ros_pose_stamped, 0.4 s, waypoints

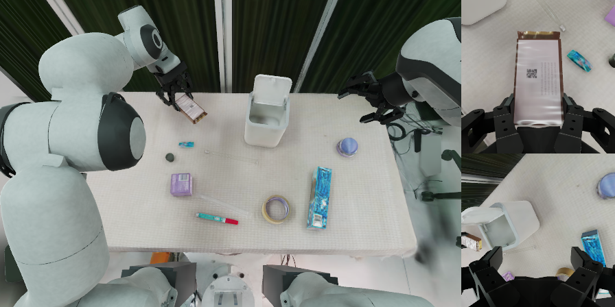R 485 -311 311, 17 40 -90, -51 -75 -43, 85. L 631 189 95, -32 -35 -88, -74 67 1, 53. Camera 112 0 865, 38 1 -92, 3 -100 0
right_pose: {position: {x: 0.4849, y: -0.3115, z: 0.3114}, orientation: {x: -0.934, y: 0.278, z: -0.028, w: 0.220}}
right_gripper: {position: 0.0850}
left_pose: {position: {x: 0.6310, y: 0.1894, z: 0.0948}, orientation: {x: 0.393, y: -0.887, z: 0.096, w: 0.224}}
left_gripper: {position: 0.0526}

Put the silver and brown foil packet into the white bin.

right_pose: {position: {x: 0.4848, y: -0.3114, z: 0.3118}, orientation: {x: -0.934, y: 0.278, z: -0.028, w: 0.221}}
left_pose: {position: {x: 0.6121, y: 0.1398, z: 0.2076}, orientation: {x: 0.293, y: -0.953, z: 0.023, w: 0.074}}
left_gripper: {position: 0.0530}
